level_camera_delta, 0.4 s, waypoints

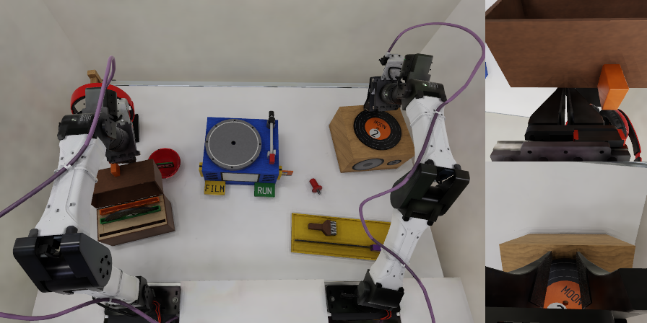R 435 749 539, -6 79 61, 100 1 9, 35. L -291 711 324, -6 94 33, -97 2 -23, 0. Camera 887, 2 91 41, 100 -2 0

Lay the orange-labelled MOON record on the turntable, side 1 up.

R501502501504500499501 L515479449507500503500
